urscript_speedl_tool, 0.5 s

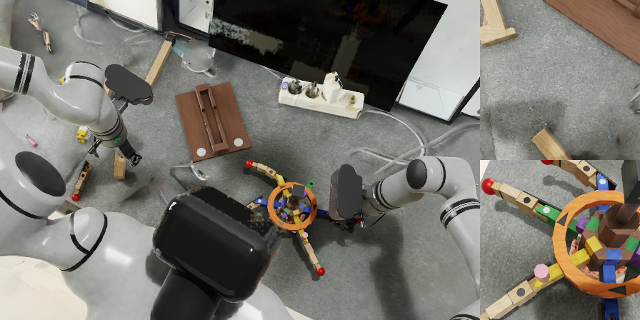R 213 957 256, -28 96 6, 16 -1 99, 15. L -248 900 374, -5 100 8, 79 8 -61, 24. Camera 1013, 0 93 38, 100 0 0

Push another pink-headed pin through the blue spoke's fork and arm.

speedl(in_tool([0.001, -0.002, -0.025, 0.00, 0.00, 0.00]), a=5) # right
rq_move(138) # right
speedl(in_tool([-0.033, -0.073, 0.020, 0.01, 0.00, -0.70]), a=5) # left
rq_move(165) # left
